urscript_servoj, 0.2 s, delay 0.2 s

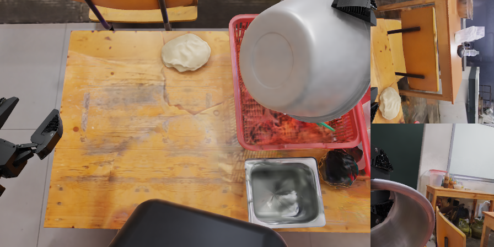R joints 88 -104 -92 -76 -155 66 21, 493 -245 390, 38 92 -5, 12 -10 -99, 14. L joints 22 10 52 -161 33 64 -37, 371 323 262, 92 -28 -28, -29 -96 2, 82. Camera 142 6 852, 29 2 -96, 1 -100 -2
servoj([1.5298, -1.8143, -1.6005, -1.3217, -2.7041, 1.1564, 0.3686]) # right
rq_move(212) # right
servoj([0.3902, 0.1802, 0.9015, -2.8026, 0.5783, 1.1228, -0.6412]) # left
rq_move(0) # left

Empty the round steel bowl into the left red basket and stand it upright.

servoj([1.6008, -1.7935, -1.5728, -1.2852, -2.7482, 1.1375, 0.4753]) # right
rq_move(255) # right
